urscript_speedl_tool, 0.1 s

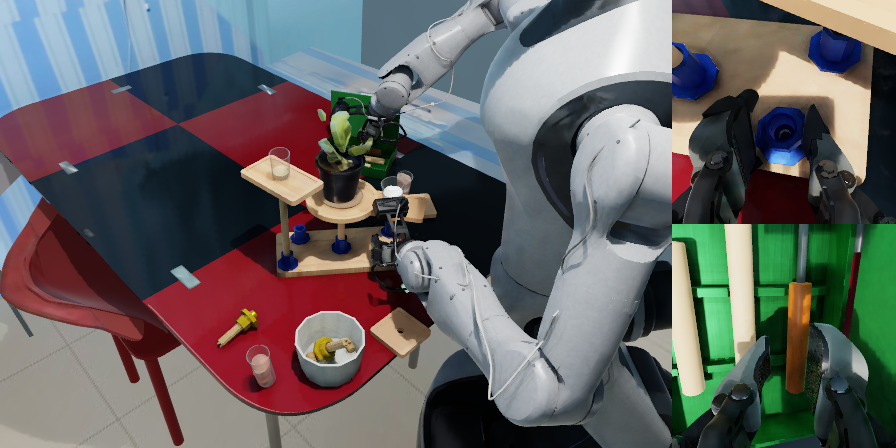R 78 811 1349, -29 89 34, 28 -27 92, 23. L 106 807 910, -27 51 82, 96 8 27, 28. Camera 851, 0 63 78, 100 0 0

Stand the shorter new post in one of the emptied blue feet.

speedl(in_tool([-0.062, -0.140, -0.080, 0.72, -0.09, 0.34]), a=5) # right
rq_move(205) # right
speedl(in_tool([0.003, 0.002, -0.002, 0.00, 0.00, 0.00]), a=5) # left
rq_move(255) # left
